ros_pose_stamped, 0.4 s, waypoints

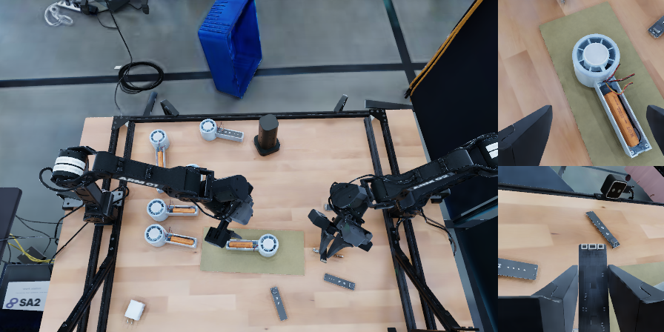R -142 -199 105, -69 51 -51, 33 85 40, 20. L -66 28 126, -26 -52 -82, -90 44 0, 67. Camera -307 14 1035, 42 -1 -91, -2 -100 0
right_pose: {position: {x: -0.1420, y: -0.1992, z: 0.1047}, orientation: {x: -0.064, y: -0.866, z: -0.264, w: 0.420}}
right_gripper: {position: 0.0197}
left_pose: {position: {x: -0.0656, y: 0.0277, z: 0.1260}, orientation: {x: 0.504, y: -0.809, z: 0.159, w: 0.258}}
left_gripper: {position: 0.0668}

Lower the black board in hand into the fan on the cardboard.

right_pose: {position: {x: -0.0775, y: -0.1757, z: 0.1560}, orientation: {x: 0.028, y: -0.810, z: -0.425, w: 0.403}}
right_gripper: {position: 0.0043}
left_pose: {position: {x: -0.0391, y: 0.0571, z: 0.1435}, orientation: {x: 0.332, y: -0.831, z: 0.292, w: 0.337}}
left_gripper: {position: 0.0403}
